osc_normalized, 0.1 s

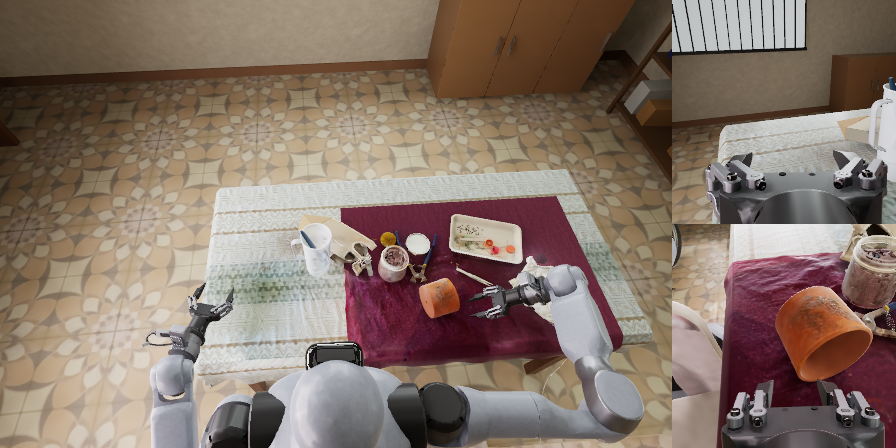R 335 -458 90, 9 67 -74, 99 -14 0, 50. L 420 336 192, 93 -24 -28, -25 -97 1, 90. Camera -97 5 1281, 55 -3 -83, -7 -100 0

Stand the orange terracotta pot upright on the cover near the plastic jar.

[-0.003, 0.003, -0.012, 0.009, 0.004, 0.001, -0.09, 0.000, 0.000, 0.000, 0.000, 0.000, 0.000, -1.00]
